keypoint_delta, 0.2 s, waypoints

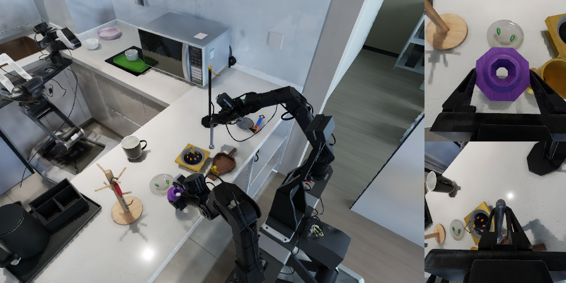R 7 835 910, -61 70 37, 78 45 43, 14. L -128 903 557, -59 60 53, 67 -1 75, 85. Camera 996, 1 73 69, 100 -1 0

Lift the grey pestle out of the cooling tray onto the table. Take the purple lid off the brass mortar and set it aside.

R480497498511492529489476519 L494539493474505467528504527
